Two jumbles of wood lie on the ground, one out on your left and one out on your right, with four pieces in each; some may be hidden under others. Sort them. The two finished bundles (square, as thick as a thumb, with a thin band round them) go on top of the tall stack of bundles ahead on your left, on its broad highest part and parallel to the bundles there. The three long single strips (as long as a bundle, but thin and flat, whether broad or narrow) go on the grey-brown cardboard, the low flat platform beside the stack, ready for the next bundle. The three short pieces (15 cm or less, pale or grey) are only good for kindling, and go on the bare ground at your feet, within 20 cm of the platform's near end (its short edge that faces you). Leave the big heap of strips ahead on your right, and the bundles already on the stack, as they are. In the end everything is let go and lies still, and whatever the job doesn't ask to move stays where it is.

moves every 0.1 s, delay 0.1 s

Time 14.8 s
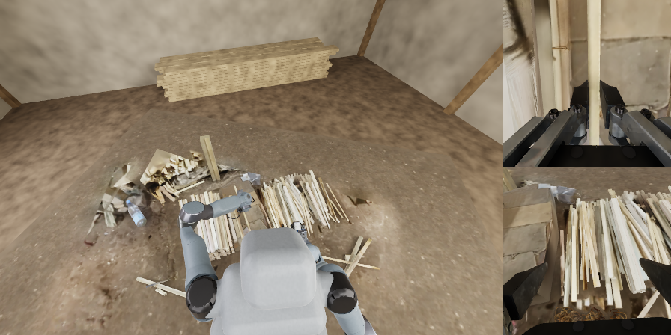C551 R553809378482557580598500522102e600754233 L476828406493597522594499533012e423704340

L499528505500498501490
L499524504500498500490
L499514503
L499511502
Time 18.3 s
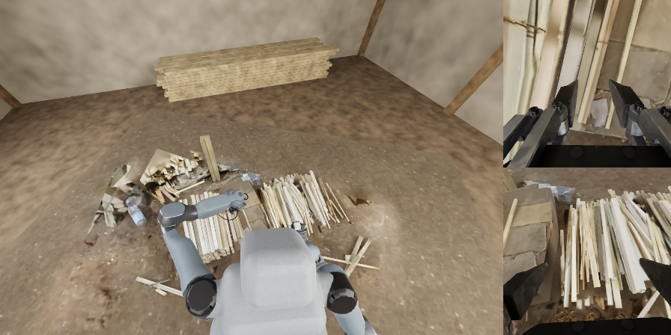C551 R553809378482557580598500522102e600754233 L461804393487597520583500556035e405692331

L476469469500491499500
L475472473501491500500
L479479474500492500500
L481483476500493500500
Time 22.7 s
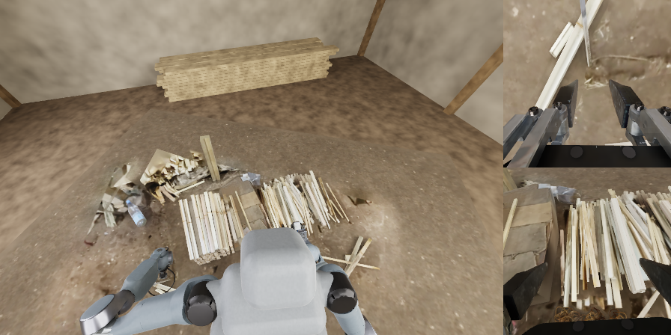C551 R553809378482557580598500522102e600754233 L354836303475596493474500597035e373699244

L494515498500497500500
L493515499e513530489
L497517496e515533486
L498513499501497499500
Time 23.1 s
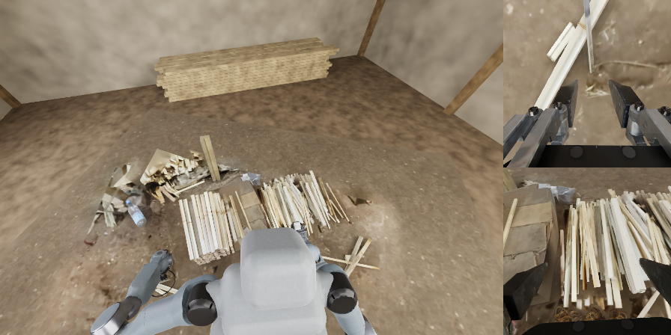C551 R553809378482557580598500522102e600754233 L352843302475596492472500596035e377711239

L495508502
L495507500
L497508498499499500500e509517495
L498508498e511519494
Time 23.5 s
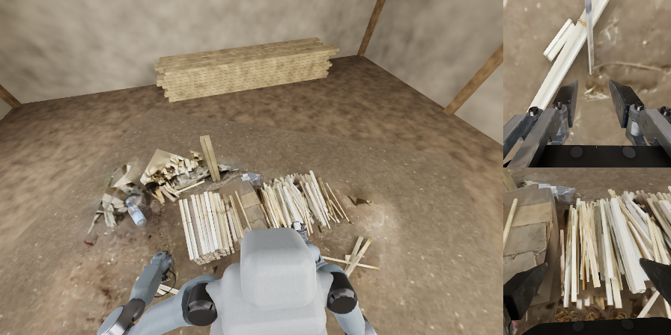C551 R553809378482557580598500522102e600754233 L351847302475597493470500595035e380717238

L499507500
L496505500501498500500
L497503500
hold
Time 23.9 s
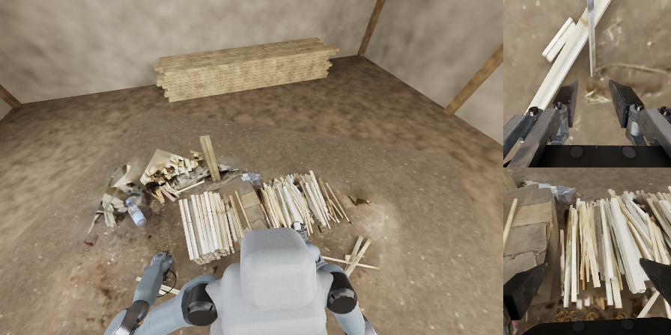C551 R553809378482557580598500522102e600754233 L351850301475597492468500595035e382722236

hold
hold
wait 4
L494513499500499500500
L489527497500497500500
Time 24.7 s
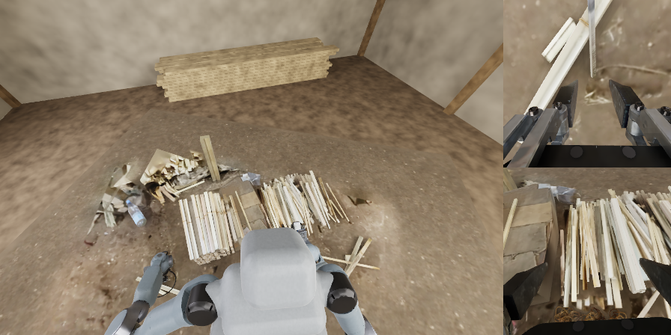C551 R553809378482557580598500522102e600754233 L350851302476597492468499595035e383723237

L490531494499496500500
L492529495499497500500
L492529498
L496525497
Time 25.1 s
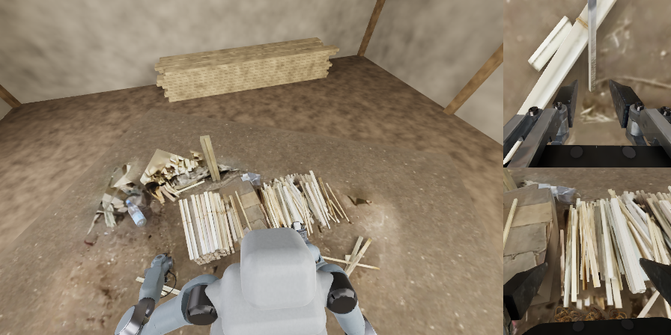C551 R553809378482557580598500522102e600754233 L346862301476597491464499593035e387731241

L498520497
L498510499500499501464
L499504499500499500464
L500500499500500500475
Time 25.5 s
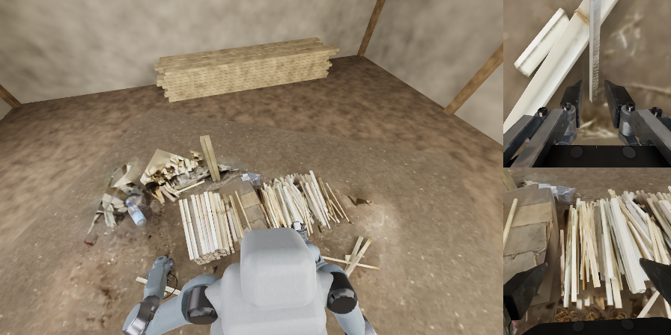C551 R553809378482557580598500522102e600754233 L345868300476597491463500593016e389736243

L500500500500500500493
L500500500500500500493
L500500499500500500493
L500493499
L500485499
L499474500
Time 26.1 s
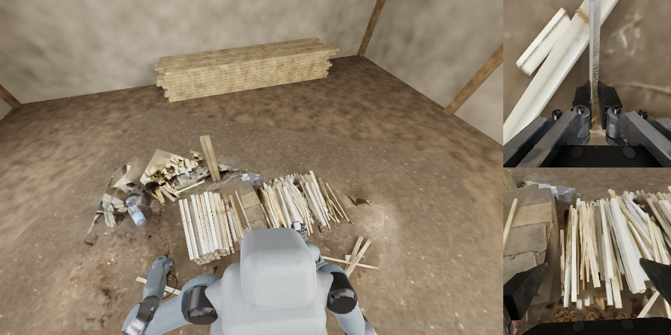C551 R553809378482557580598500522102e600754233 L346867300476597491463500593008e389735242

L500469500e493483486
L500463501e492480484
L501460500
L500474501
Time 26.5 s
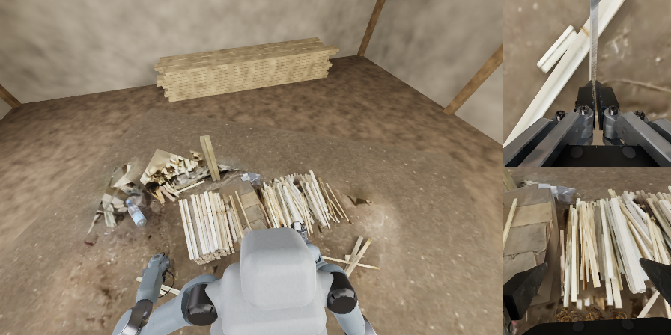C551 R553809378482557580598500522102e600754233 L345854300476597491463500593002e385728238

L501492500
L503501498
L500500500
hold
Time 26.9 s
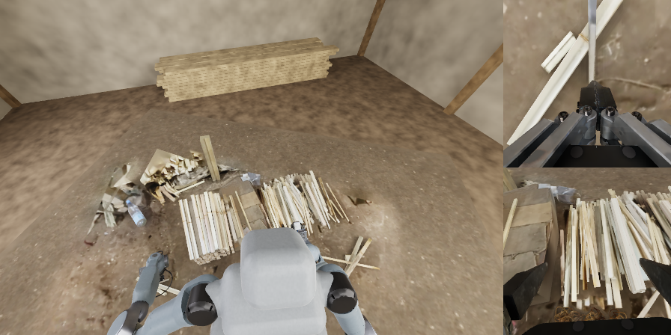C551 R553809378482557580598500522102e600754233 L345849301476597491463499593000e384724236

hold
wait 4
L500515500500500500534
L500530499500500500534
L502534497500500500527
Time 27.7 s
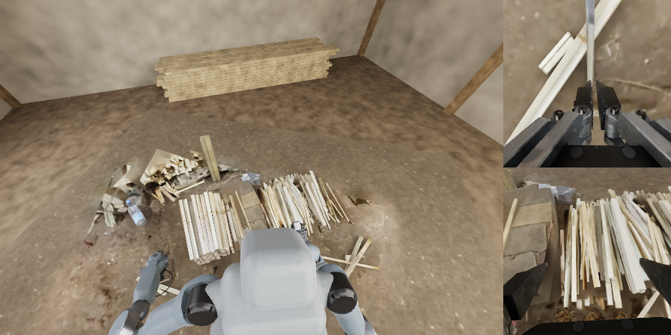C551 R553809378482557580598500522102e600754233 L345853301476597491464499593015e385726238

L499530498500500500509
L496528500
L497524499
L498519498
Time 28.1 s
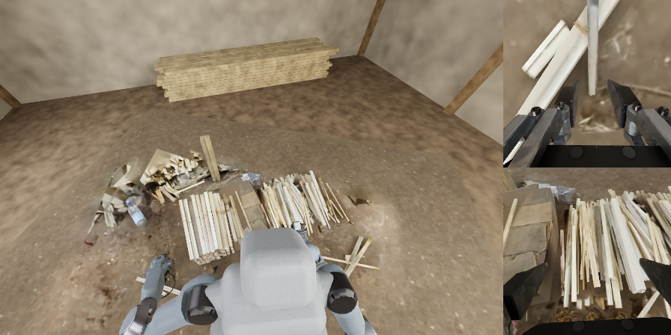C551 R553809378482557580598500522102e600754233 L344866300476597491464500593033e389735241

L498510499500499500467
L500504500500499500467
L500501501500500500477
L501501500500500500490
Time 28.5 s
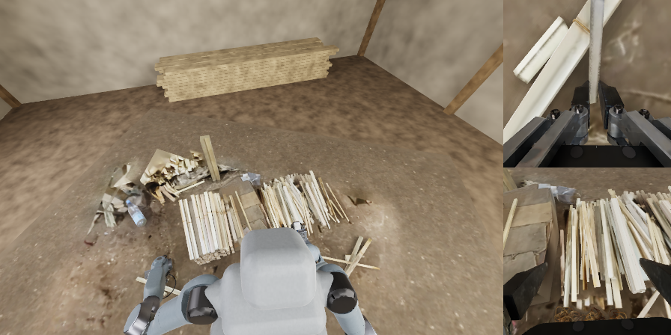C551 R553809378482557580598500522102e600754233 L344868300476597491463500593010e390737243

L501501499500500500490
L501501500500500500490
L501493500
L501485500
L498474500
L498467500e493483484
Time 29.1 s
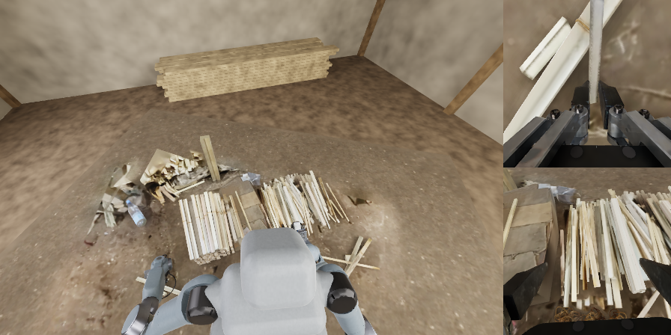C551 R553809378482557580598500522102e600754233 L344865300476597491463500593010e389735241

L499462501e492479483
L500459502
L499474502
L499491502
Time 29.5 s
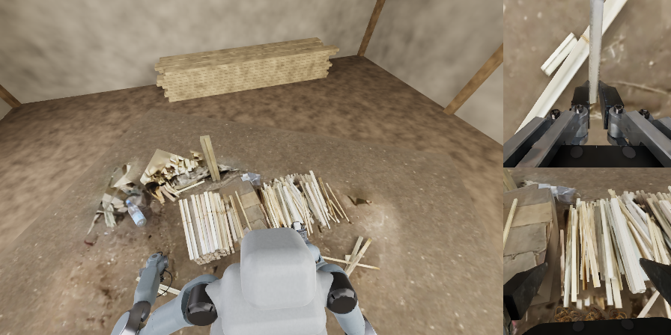C551 R553809378482557580598500522102e600754233 L344851300476597491463500593010e385727236

hold
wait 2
L514500493500504499490
L528501488501508498490
L533501487501510498490
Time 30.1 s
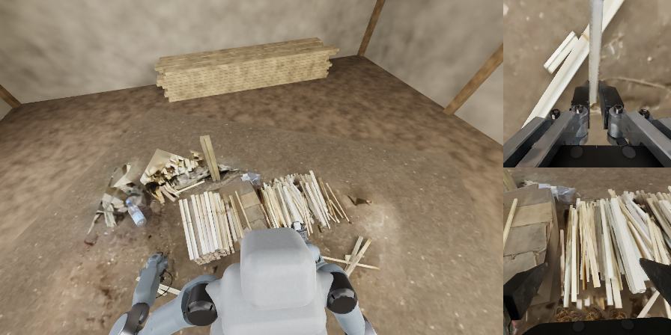C551 R553809378482557580598500522102e600754233 L349850298477597493468499595010e385724233

L533501489501508499490
L535501489500507499490
L537502489500507498490
L537502491501507498490e508498484
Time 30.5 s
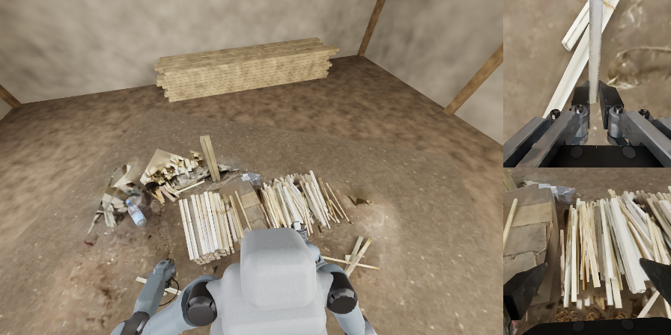C551 R553809378482557580598500522102e600754233 L360850293477597495477500597010e386721227

L537502490501507498490e509500484
L537502492501507498490
L536501495500508498491
L539502495500508498491
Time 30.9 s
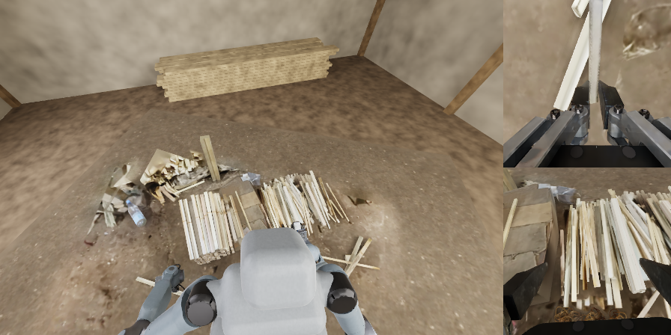C551 R553809378482557580598500522102e600754233 L374851289479598498487499599010e388720221

L539502495501508498491
L540502496500509497491
L539502498500509497491
L538502501500509498491e507507496
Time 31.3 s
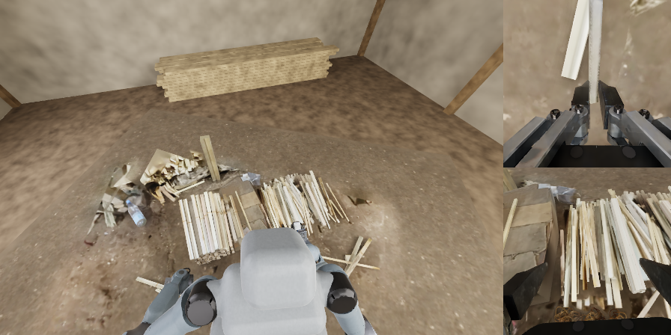C551 R553809378482557580598500522102e600754233 L389852287482598500499500600010e389719220

L539502504500509498491e507510497
L541502506500510497491
L538501507501510497491
L539501507500510497491
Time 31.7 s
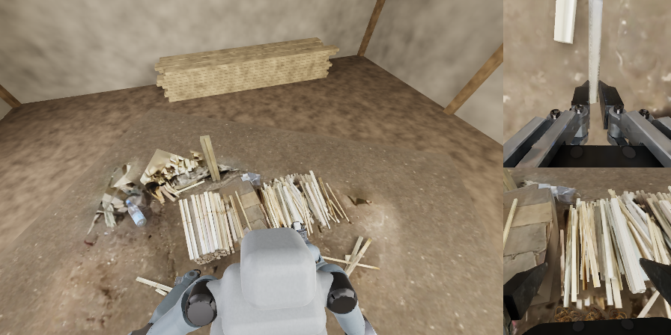C551 R553809378482557580598500522102e600754233 L403853288484599502513500599010e391723220

L539501508500510497491
L538501511500510497491
L538502511500511497491
L538502512500511497491
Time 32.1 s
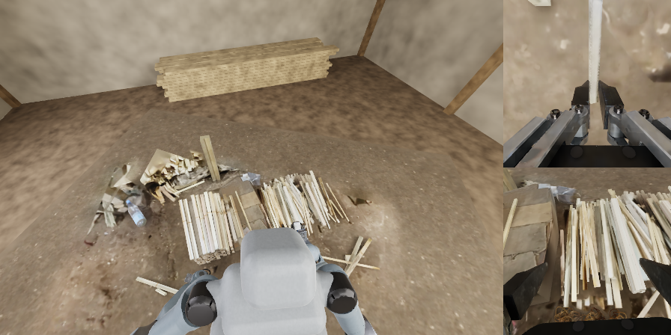C551 R553809378482557580598500522102e600754233 L418854290488599503527500596010e392727222

L537501511500510497491e511519505
L537501512500510497491e512520506
L538501512500510497491
L537501513500511498491
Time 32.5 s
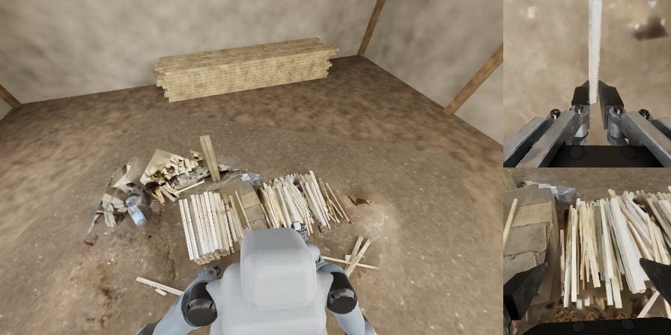C551 R553809378482557580598500522102e600754233 L432855293492600504541500591010e396734225

L538501511499511498491
L539501510499511497491
L537501510499510497491
L536502508499510498491
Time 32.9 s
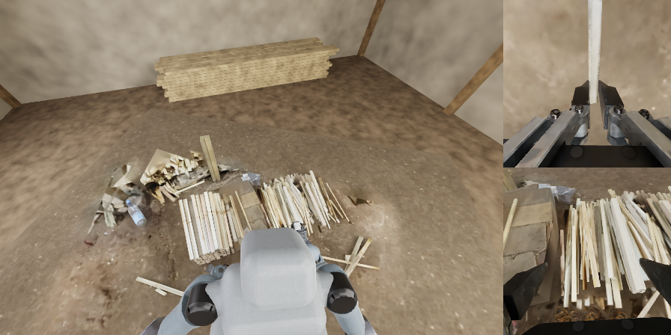C551 R553809378482557580598500522102e600754233 L447855296495600503555500584010e400742229

L536502508499511498491
L537502506499511498491
L536502507499511498491
L537503506499511498491
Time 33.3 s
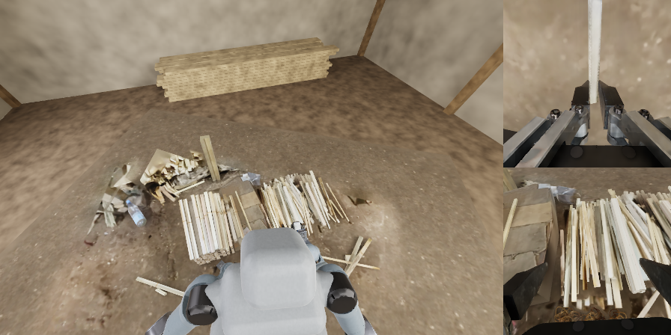C551 R553809378482557580598500522102e600754233 L463856298499600501568500573010e407750235

L535503508499510498491
L535503510498510498491
L534503513499511499491
L533503515499511499490
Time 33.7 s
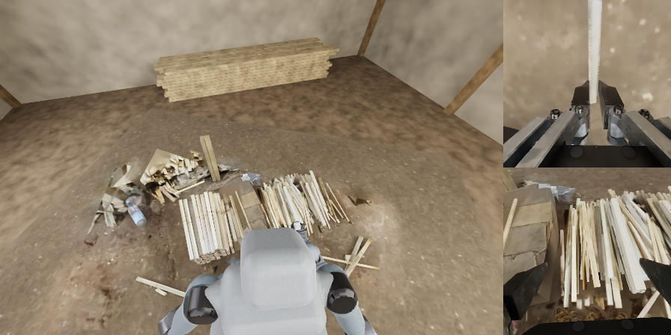C551 R553809378482557580598500522102e600754233 L478857301501600499578500562010e415758242

L531504518498510499491
L528504524499509499490
L527504525499509499490
L523506525498510499490
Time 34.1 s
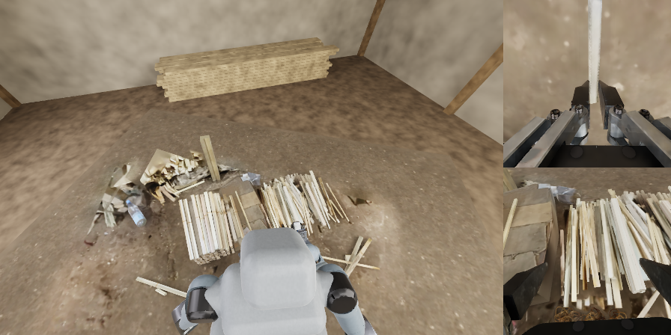C551 R553809378482557580598500522102e600754233 L489858308502600497586500552010e422763251

L519507526499509499490
L513507524499507500490
L511506518499506500490
L506504512500503500490
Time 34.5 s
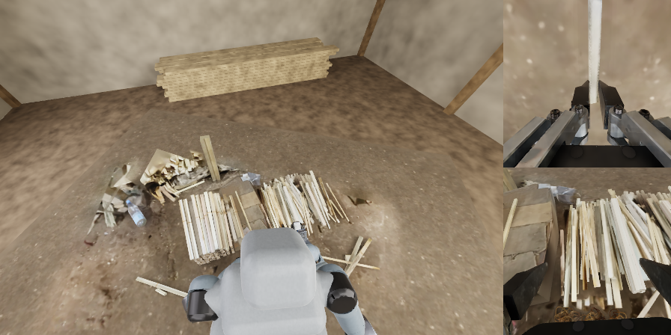C551 R553809378482557580598500522102e600754233 L497861316503600494591500541010e429767261

L502508506500502500490e497499515
L502511503e495498515
L498511503
L498509502500501500490
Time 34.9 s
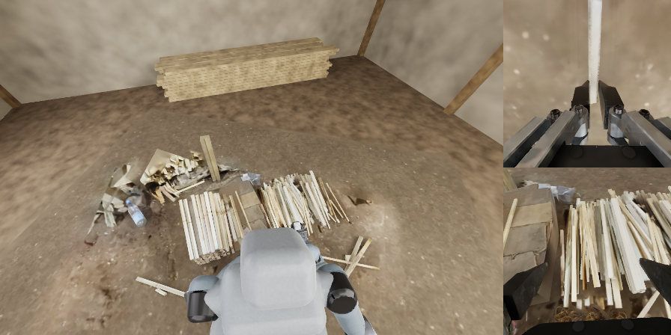C551 R553809378482557580598500522102e600754233 L499864318503600494592499539010e430767266

L499508502
L499508503500501500490
L501508502e497498512
L501506502500501500490e496498513
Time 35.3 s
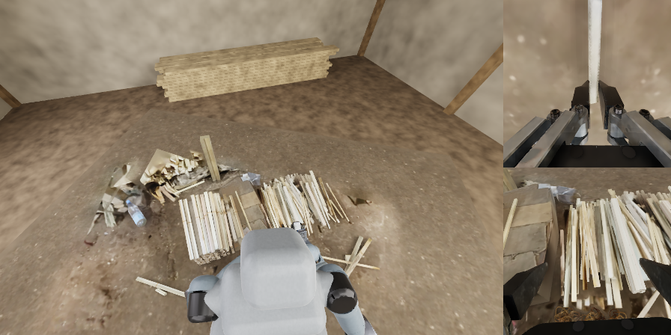C551 R553809378482557580598500522102e600754233 L499868318504600493593499538010e430767268

L498504503500501501514
L498502502500501500514
L499500501500500500512
hold
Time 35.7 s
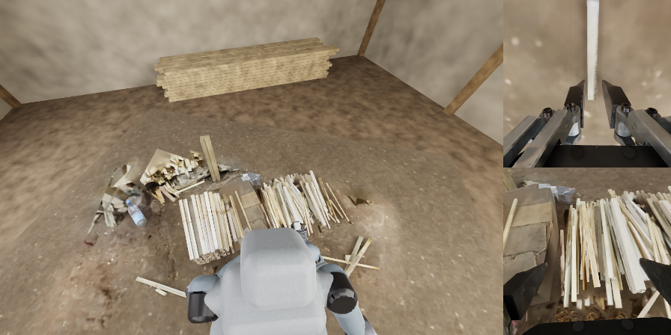C551 R553809378482557580598500522102e600754233 L499869319503600493593500536022e429766270

hold
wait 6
L499485500
L497470500501498500500
L486476496504496500500
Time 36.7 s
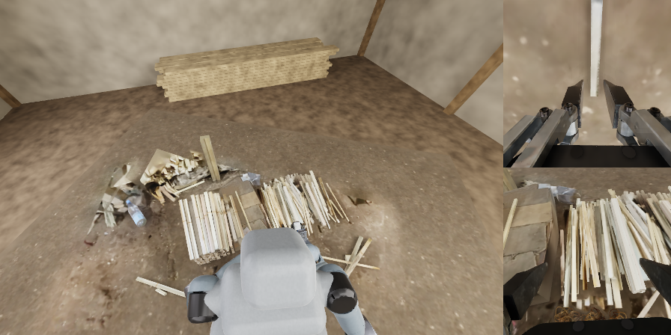C551 R553809378482557580598500522102e600754233 L497863319502600494593501538023e426765269

L475488489504494501500
L468495484503494502500
L470495487504494501513
L469496486504494501513
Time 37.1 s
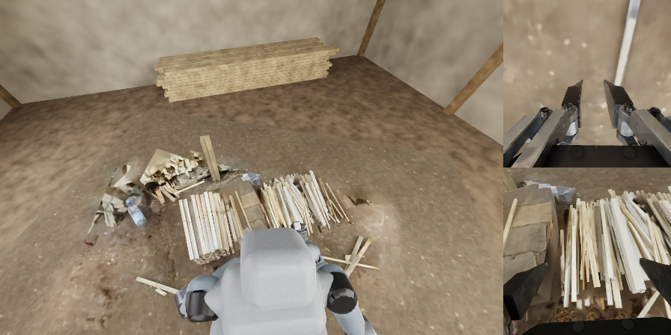C551 R553809378482557580598500522102e600754233 L487859317500600499589500545025e418762263

L469497485503494502509e473484484
L469497486503494502500e474483485
L468497486503495502500
L469498485503495502500
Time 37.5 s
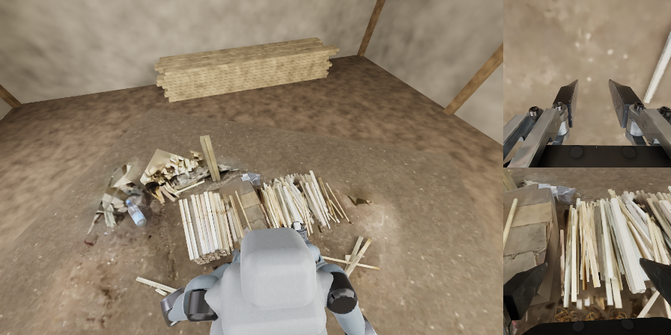C551 R553809378482557580598500522102e600754233 L473858312497600505585500553035e407755256

L468497487503494502500
L468497487503493502500
L467498487503494502500
L468498487503494502500
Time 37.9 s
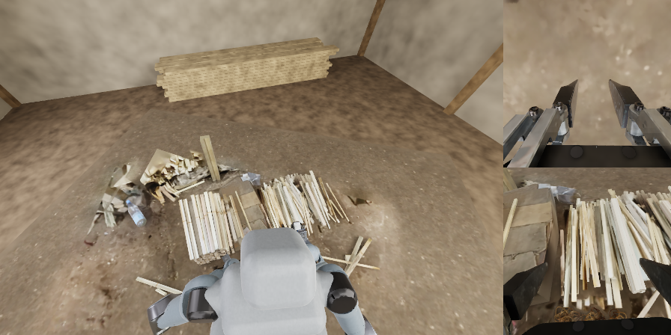C551 R553809378482557580598500522102e600754233 L459857308494599509580500560035e399748250

L466498486503493503500
L468498487503493503500
L468498487503494503500
L466498487503494503500e490481482
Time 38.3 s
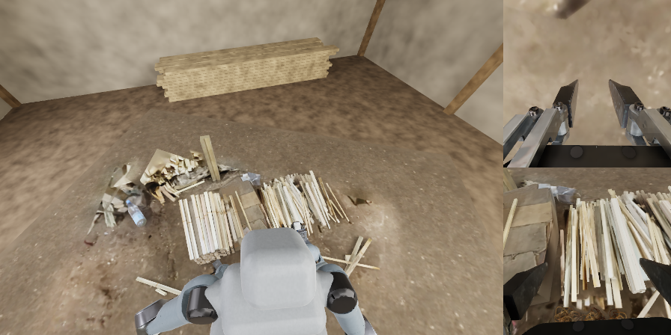C551 R553809378482557580598500522102e600754233 L445856304488598513573500568035e392740244

L466498487503493503500e491482482
L467499486503493503500
L466498487503493504500
L466499486502493504500
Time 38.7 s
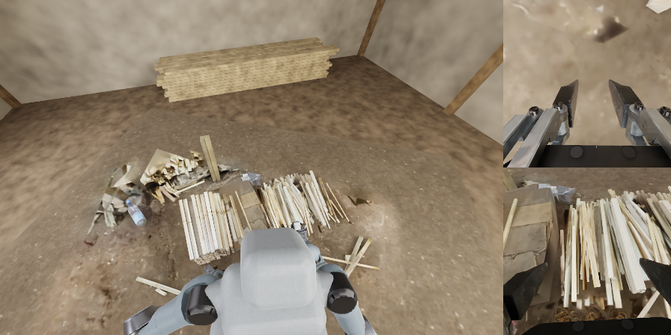C551 R553809378482557580598500522102e600754233 L429855300481597517565499576035e387731238

L467499487502494503500
L465499487502494504500
L465499487502493504500
L466499487502493504500
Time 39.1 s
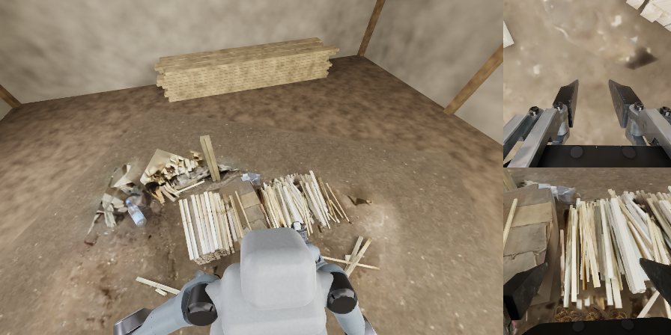C551 R553809378482557580598500522102e600754233 L417854297476595519559499581035e384724237

L463499488502493504500
L464500488502494504500
L463500489501494505500e499489490
L464500488501493504500e500491489
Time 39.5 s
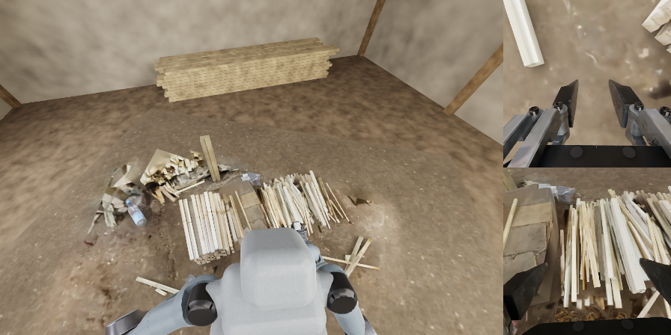C551 R553809378482557580598500522102e600754233 L403853294469593520551499586035e381718235

L465500489502493504500
L463499488501494505500
L462499489501494504500
L463499491501494504500
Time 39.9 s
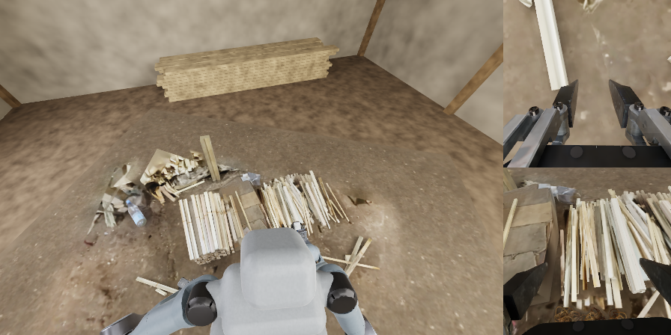C551 R553809378482557580598500522102e600754233 L387852290462590519541499591035e381714232

L462500491501495504500e503496488
L464500491501495504500e505497486
L466500489501494504500
L478500493501496502500
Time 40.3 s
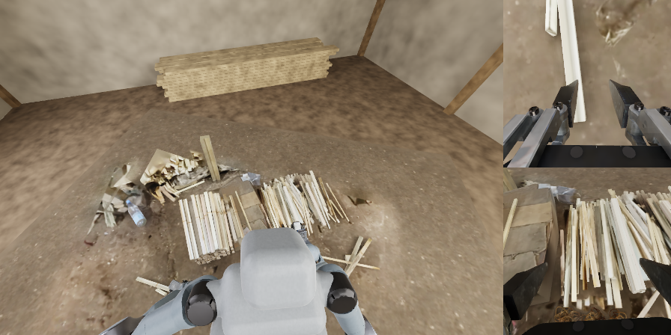C551 R553809378482557580598500522102e600754233 L373852288455588517534499594035e381712229

L482502494500497502500
L482503495500497503500e507506491
L483504496500497502500e508509489
L487504495500496501500
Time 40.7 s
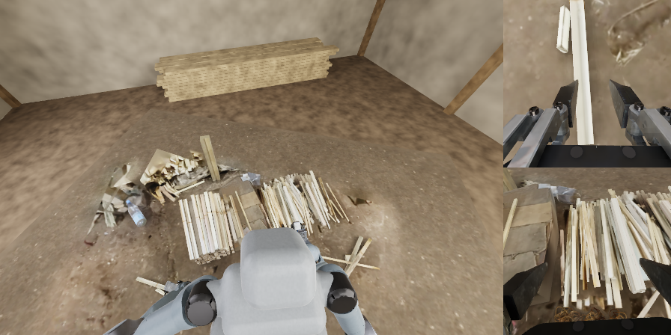C551 R553809378482557580598500522102e600754233 L367852288453587516531499595035e382713228

L488503495500497502500
L492503496
L493502497500498501500
L493502498
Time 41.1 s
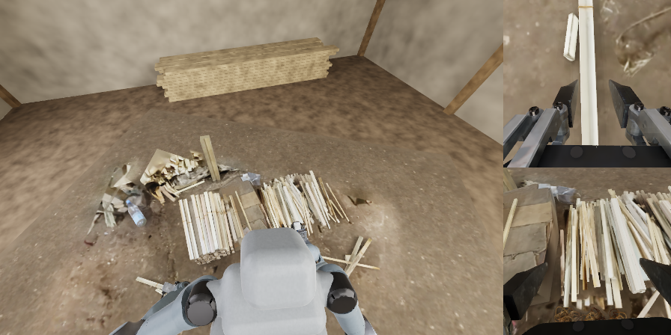C551 R553809378482557580598500522102e600754233 L363853286450586515528500596035e383715226

L492502498501498501500e506506493
L493502499e507507492
L497502496
L499501497
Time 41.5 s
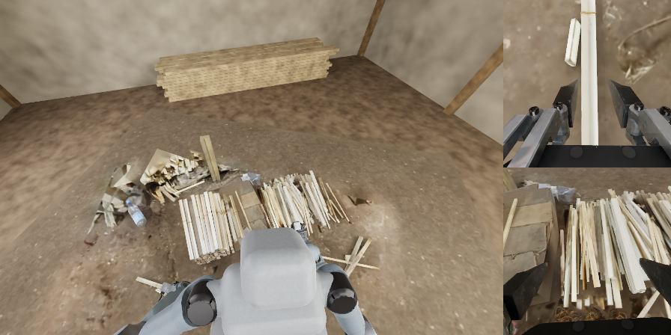C551 R553809378482557580598500522102e600754233 L360854287449585515526499597035e385716224

L500502497
L501502496
L501502497
L501501498
